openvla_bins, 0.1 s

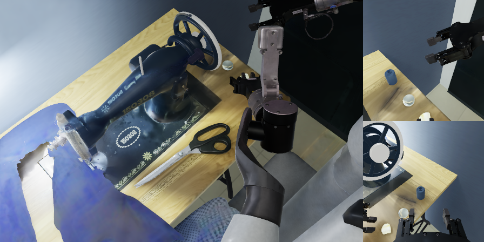R 178 -249 875, -88 16 45, 7 -89 44, 51. L 160 -104 877, -4 -46 89, 100 -5 2, 14. Camera 783, 0 -45 -89

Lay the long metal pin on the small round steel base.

128 128 128 128 128 128 188 125 128 128 128 128 127 49
